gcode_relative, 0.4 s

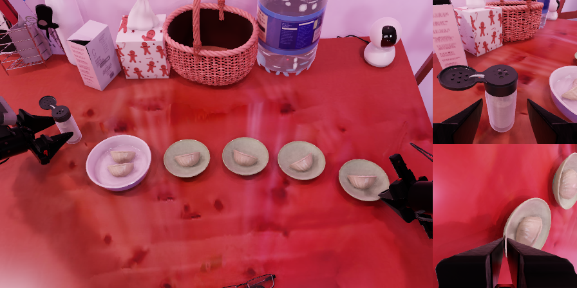R 411 -301 24, 47 39 -79, 62 49 61, 5. L 538 382 53, 67 -66 -34, -70 -71 0, 57. Camera 8 -18 708, 60 6 -79, 6 -100 -3

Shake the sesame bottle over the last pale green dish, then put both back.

T1 G91 G1 X-57.6 Y-1.5 Z-0.1 A0.0 B0.0 C0.0 S0.0
T2 G91 G1 X8.2 Y-10.0 Z-4.2 A0.4 B0.0 C-0.4 S15.1
